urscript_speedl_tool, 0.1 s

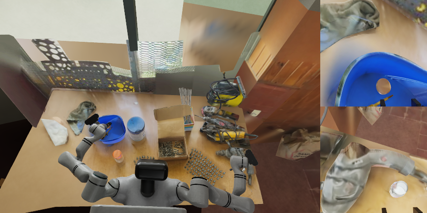R 563 1325 326, 32 94 11, 33 0 -94, 50. L -369 1302 627, -7 86 50, 81 -24 54, 50. Camera 1419, 2 85 53, 100 -2 0

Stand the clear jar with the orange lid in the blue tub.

speedl(in_tool([0.000, 0.000, 0.000, 0.00, 0.00, 0.00]), a=5) # right
rq_move(57) # right
speedl(in_tool([-0.042, -0.010, -0.191, -0.34, -0.05, 0.98]), a=5) # left
rq_move(2) # left
